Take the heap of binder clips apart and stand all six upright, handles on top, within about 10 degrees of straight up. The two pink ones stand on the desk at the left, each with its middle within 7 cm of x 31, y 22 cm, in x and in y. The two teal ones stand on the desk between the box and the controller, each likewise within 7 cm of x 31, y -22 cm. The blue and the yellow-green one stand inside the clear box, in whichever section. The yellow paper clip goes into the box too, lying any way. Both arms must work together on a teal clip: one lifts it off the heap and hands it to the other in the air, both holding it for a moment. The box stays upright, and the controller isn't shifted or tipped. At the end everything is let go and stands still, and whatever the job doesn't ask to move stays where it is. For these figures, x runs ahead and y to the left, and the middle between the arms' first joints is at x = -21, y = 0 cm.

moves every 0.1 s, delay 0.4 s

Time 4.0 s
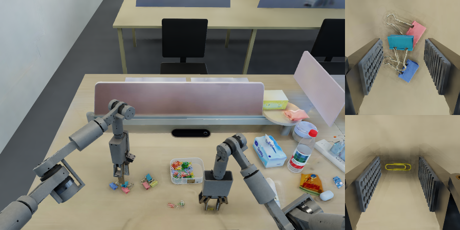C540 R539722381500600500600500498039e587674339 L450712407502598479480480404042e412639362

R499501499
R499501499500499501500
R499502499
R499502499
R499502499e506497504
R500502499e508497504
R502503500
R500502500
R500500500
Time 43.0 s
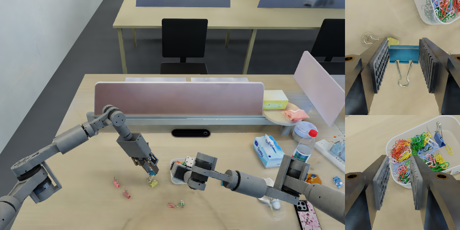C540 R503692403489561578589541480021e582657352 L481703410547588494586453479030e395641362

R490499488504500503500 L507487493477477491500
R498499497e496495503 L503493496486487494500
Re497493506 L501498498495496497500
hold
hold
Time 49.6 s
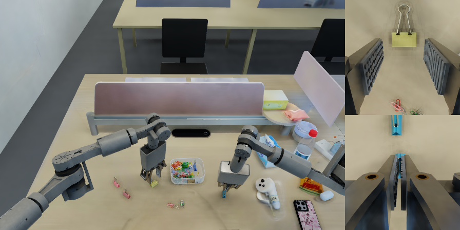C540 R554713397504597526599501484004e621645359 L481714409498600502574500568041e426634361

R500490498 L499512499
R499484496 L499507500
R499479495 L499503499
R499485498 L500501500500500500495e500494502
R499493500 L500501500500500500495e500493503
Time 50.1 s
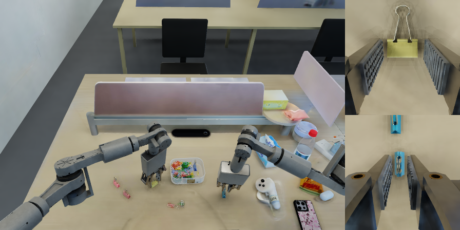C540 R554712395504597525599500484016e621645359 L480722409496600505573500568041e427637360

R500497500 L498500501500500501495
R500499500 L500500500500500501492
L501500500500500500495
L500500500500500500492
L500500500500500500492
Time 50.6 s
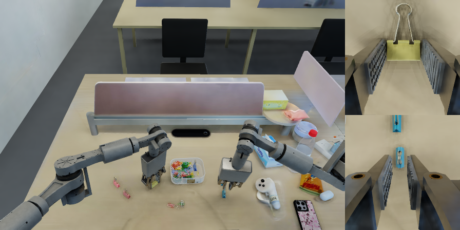C540 R554706394504597525599500484016e620642361 L480723409495600504573500568036e427636360

L500500500500500500495
L500500500500500500495
R498500500 L500495500500501500506
R497499501499499502500 L500491500
R483494504497494510508 L501484498502512497500
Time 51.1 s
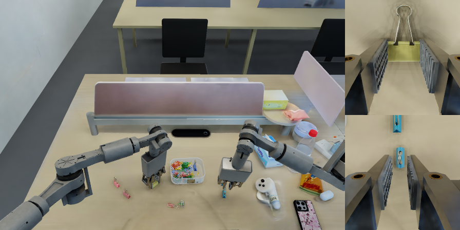C540 R554706394504597525599500484016e620642361 L480723409496600504573500568030e426636360

R469489507495490516508 L502478496505522493500
R459484510493486523506 L502478495508532491500
R449480513491483528500 L501480493510541490500
R449481514492483529500 L500480492513541491500
R447480513493484531500e484525492 L500481492516540492500
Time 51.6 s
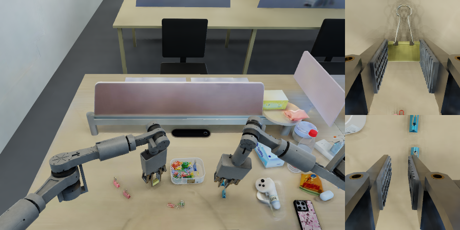C540 R545703396488597521599514494021e622643360 L482716408502600509585494553030e418635362

R447480512494485532500e471528493 L501481491518540494500
R445480511495485532500 L500481492520539495500e456512489
R455484509496488526500 L501482492523538496500e458514486
R463486508497491522500 L501482490525536496500
R478492504498495512500 L500485491521529497500
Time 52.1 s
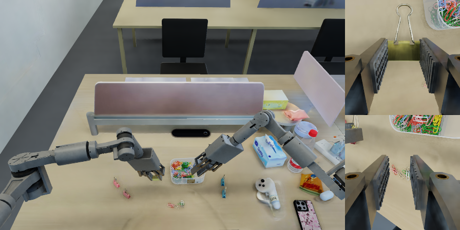C540 R516691402433574494572567520021e618650357 L484704404531592523593476471030e390637362

R491497501498499503500 L498490494517522499500
R498498501 L498495497510512500500
L498499498503503500500e495505496
Le499505497
hold
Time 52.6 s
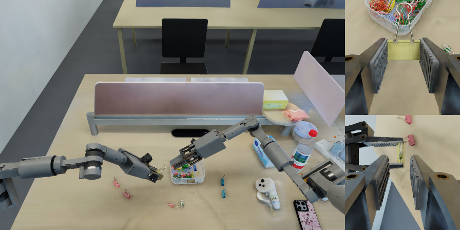C540 R500686405415549479544586525021e603654358 L486694400555577533554498416030e372641356

hold
hold
hold
hold
R496501499
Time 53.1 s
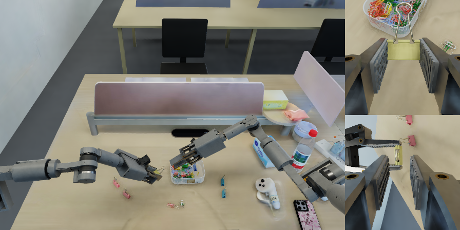C540 R500686405415549479544586525021e602654358 L485694400555576534552501415030e369641355

R492503498501500500500
R485506496502500500495
R479508494502499500495
R483507495501499500495
R488506497500500500495
R493503498500500500495
R497501499
R499501500500500500495
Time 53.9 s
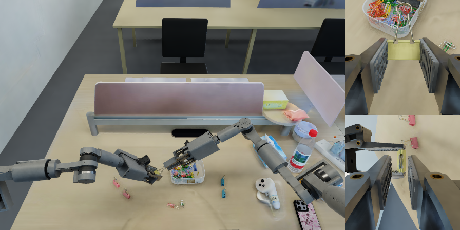C540 R493689403415549480544586527016e599655357 L485694400555576534552501414030e369641355

R500500500500500500495
R500500500500500500495
hold
hold
hold
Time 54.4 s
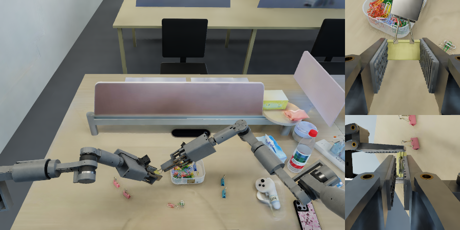C540 R491690403415549480544586527003e597656357 L485694400555576534552501414031e369641355

R500500500500500500508
hold
hold
hold
L500501500500500500514
L500500500500501500512
L500500500500500500509
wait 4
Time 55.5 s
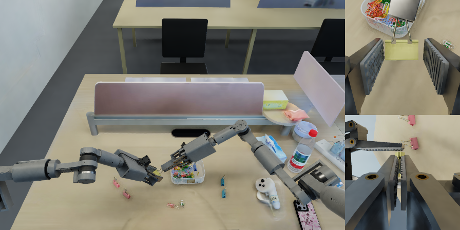C540 R491690403415549480544586527003e598656357 L485694400555576534552501414041e369641355

R503498501 L498497499
R505496503 L496495498
R511489507500501498500 L490489495
R516482509501502496500 L485484492
R520470510504505487500 L475484491
R524461510506508479500 L467485489
R535468513509509475500 L466488489e470501482
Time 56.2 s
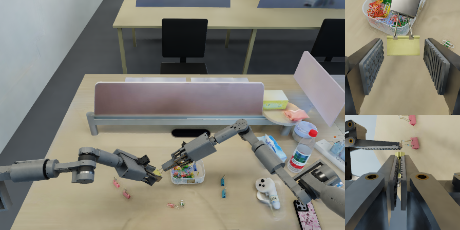C540 R493687404416550480545585526003e600652359 L483692398555576534551501414041e366640354

R546481517509510472500 L468491489e473504481
R547498517509511472500e505466512 L481495492
R544513516510511473500e497478508 L491498498
R530535510509511473500 L496499500
R518550506509511473500
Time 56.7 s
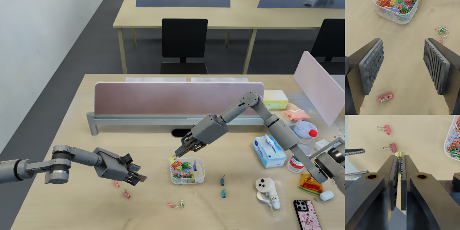C540 R513673412445584502582553523003e606637366 L467684392555576534552501414041e354637349

R509551501508508478500 Le502508498
R505550501506506483500 Le503509497
R502545499503503491500
R499538498e492525490
R501529499e496522491
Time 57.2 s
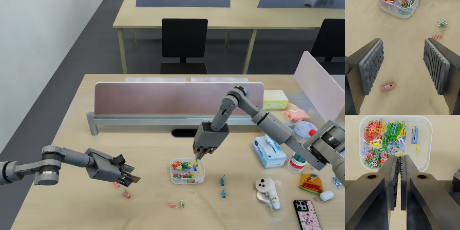C540 R526693417489597523599509510003e601632368 L465683391555576534552501414041e351638346

R500522497
R500513499
R500507500 Le503509497
R500503500 Le504510497
hold
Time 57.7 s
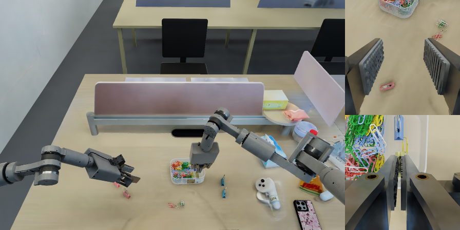C540 R527711417497596526600501507003e595640365 L466683391555576534552501414041e351639345

hold
hold
hold
hold
hold
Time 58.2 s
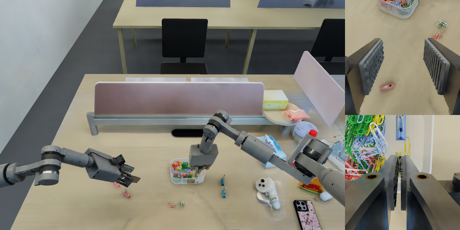C540 R527712417497596526600501507003e595641365 L466683391555576534552501414041e352641345

hold
hold
R500501500500501500514
R500500500500501500512
R500500499500500500509
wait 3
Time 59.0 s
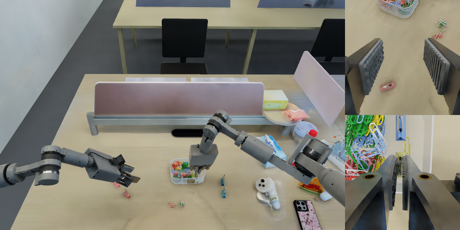C540 R527713417497596526600501507012e595641365 L466683391555576534552501414041e352642345

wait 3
R500495499
R500490498
R500478496
R501467495
R500468498
R500473500
R499485500
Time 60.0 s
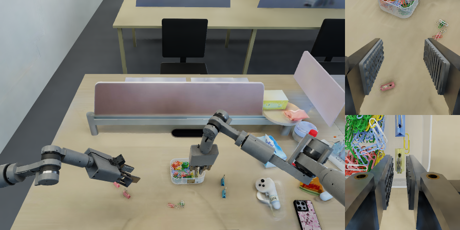C540 R527709415498597526600500507013e595639365 L466683391555576534552501414041e352642345

R499496501
hold
hold
hold
hold
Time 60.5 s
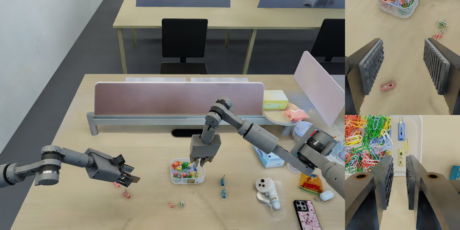C540 R527697414497596527600501507013e595634367 L466683391555576534552501414041e352642345

hold
hold
hold
hold
hold
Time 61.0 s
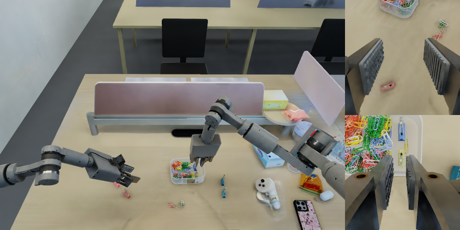C540 R527697414497596527600501507013e595634368 L466683391555576534552501414041e352642345

hold
hold
hold
hold
hold
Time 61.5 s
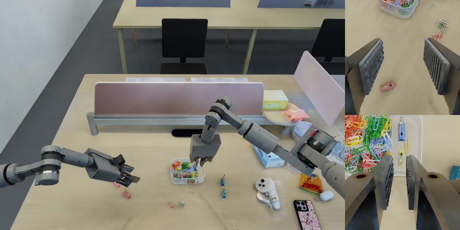C540 R527697414497596527600501507013e595634368 L466683391555576534552501414041e352642345

done
